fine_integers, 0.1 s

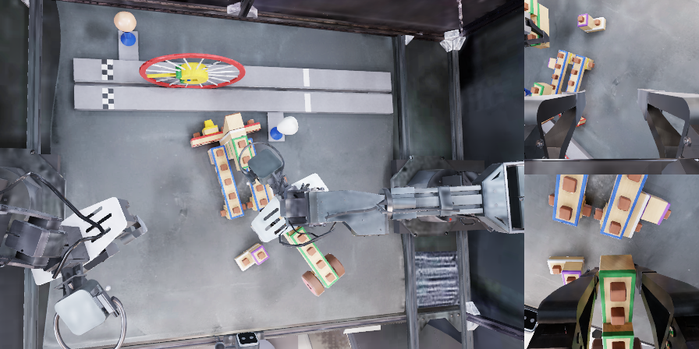R -27 -43 125, -2 -5 -100, 58 -82 3, 31. L -59 237 249, -16 -56 -81, -51 75 -42, 49. Camera -4 197 870, 7 -27 -96, -2 -96 27
-2747,-4290,12460,29546,9361,-578,3096,-5944,23712,24858,6677,-26449,7617,4913

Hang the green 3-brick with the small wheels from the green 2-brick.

2620,-637,15872,30433,6620,-303,0,-5943,23714,24852,6676,-26446,7620,4956
